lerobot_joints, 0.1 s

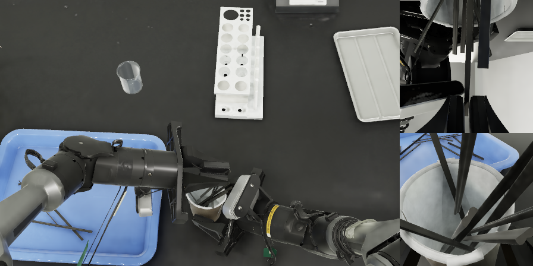R joints 31 119 -43 -44 -51 18, 311 22 44, 37 83 -41, 91 -41 -2, 54. L joints -16 105 -58 -86 59 -55, 317 3 164, 11 -91 -39, 99 11 3, 3. Camera 5 -3 862, 48 5 -87, 4 -100 -4
{"right_j1.pos": 30.7, "right_j2.pos": 118.6, "right_j3.pos": -42.6, "right_j4.pos": -43.8, "right_j5.pos": -50.6, "right_j6.pos": 18.1, "right_grip.pos": 56, "left_j1.pos": -16.4, "left_j2.pos": 104.8, "left_j3.pos": -57.8, "left_j4.pos": -85.6, "left_j5.pos": 58.6, "left_j6.pos": -55.4, "left_grip.pos": 3}

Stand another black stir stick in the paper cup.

{"right_j1.pos": 30.7, "right_j2.pos": 118.6, "right_j3.pos": -42.6, "right_j4.pos": -43.8, "right_j5.pos": -50.6, "right_j6.pos": 18.1, "right_grip.pos": 55, "left_j1.pos": -15.5, "left_j2.pos": 107.0, "left_j3.pos": -55.7, "left_j4.pos": -90.0, "left_j5.pos": 60.8, "left_j6.pos": -51.7, "left_grip.pos": 1}
